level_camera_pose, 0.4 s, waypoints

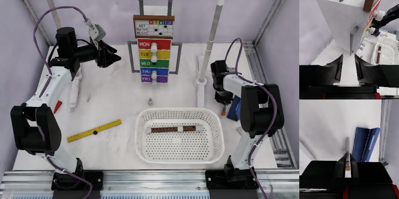R 341 912 525, 43 85 29, 88 -33 -34, 9. L -148 662 607, 87 20 46, 47 0 -88, 38. Camera 944, -2 86 51, 100 2 0
R585728381543585529588467466009 L463666402587520546547500412038

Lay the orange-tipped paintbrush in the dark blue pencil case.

R590724384562573528577449462000
